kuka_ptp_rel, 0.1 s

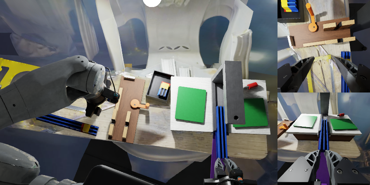R joints -100 -23 20 -109 47 -19 -36, 223 -211 88, 72 24 -65, 32 -95 0, 15. L joints 85 -39 -48 -102 30 35 -64, 273 224 75, 1 -8 -100, -100 -4 -1, 57. Camera 88 22 992, 27 10 -96, 35 -94 0

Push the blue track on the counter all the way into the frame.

R: PTP_REL {A1 0.86, A2 -0.58, A3 0.41, A4 0.14, A5 0.58, A6 1.17, A7 0.37}
R: GRIP(13.8)
L: PTP_REL {A1 2.16, A2 2.04, A3 -1.11, A4 -0.69, A5 -1.05, A6 -0.58, A7 1.13}
L: GRIP(55.5)
